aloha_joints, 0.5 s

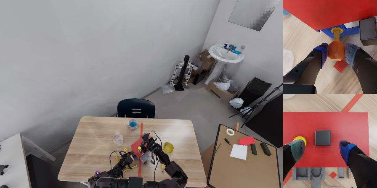R joints 30 27 -44 95 38 -1 -49, 352 -29 162, 48 42 -77, 66 -75 1, 51. L joints -18 -32 67 64 -10 19 -10, 300 88 30, 78 -40 -47, -62 -61 -50, 24. Camera -66 -15 1238, 67 3 -74, 5 -100 1
[-0.309, -0.559, 1.171, 1.117, -0.171, 0.333, -0.180, 0.27, 0.525, 0.477, -0.772, 1.662, 0.671, -0.010, -0.852, 0.56]

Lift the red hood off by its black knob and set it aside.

[-0.351, -0.618, 1.105, 1.133, -0.406, 0.009, -0.192, 0.00, 0.521, 0.417, -0.806, 1.499, 0.635, 0.032, -0.733, 0.51]
